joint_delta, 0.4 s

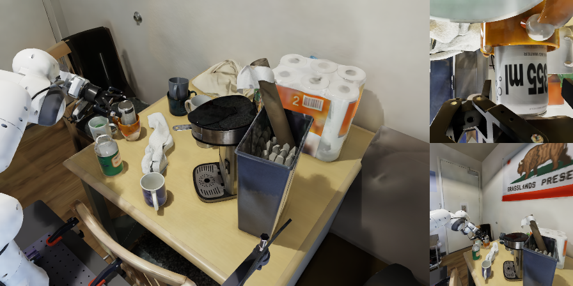R joints 31 69 28 -61 -84 75 135, 626 303 135, 40 -85 -35, 91 42 1, 80. Camera 11 -627 936, 58 46 -68, 62 -78 0

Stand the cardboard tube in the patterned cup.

R497493501486501500504501
